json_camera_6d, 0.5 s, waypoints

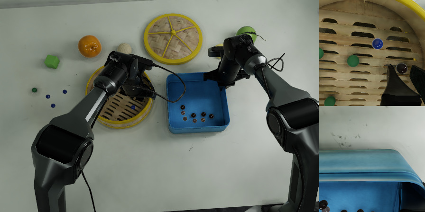R 213 -66 909, 2 43 90, 100 -5 0, 3. L -70 -32 874, 10 33 94, 91 35 -22, 27. Camera 855, -1 -35 -94
{"right": {"position": [0.213, -0.066, 0.909], "rotation": [-0.047, -0.903, 0.427, 0.999, -0.050, 0.003], "gripper": 0.003}, "left": {"position": [-0.070, -0.032, 0.874], "rotation": [0.404, -0.876, 0.263, 0.910, 0.354, -0.217], "gripper": 0.027}}

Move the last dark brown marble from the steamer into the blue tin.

{"right": {"position": [0.214, -0.067, 0.909], "rotation": [-0.041, -0.905, 0.424, 0.999, -0.047, -0.006], "gripper": 0.000}, "left": {"position": [-0.068, -0.032, 0.882], "rotation": [0.408, -0.880, 0.242, 0.907, 0.361, -0.217], "gripper": 0.028}}
